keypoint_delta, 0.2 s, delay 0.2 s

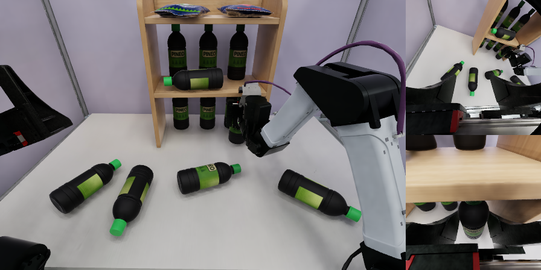R 139 344 679, -2 -1 100, 100 0 2, 65. L -274 177 298, 6 21 98, 94 -35 2, 87. Camera 459, 0 54 84, 100 -1 0

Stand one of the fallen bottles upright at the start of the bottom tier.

R500513517537512499454510499 L500500500
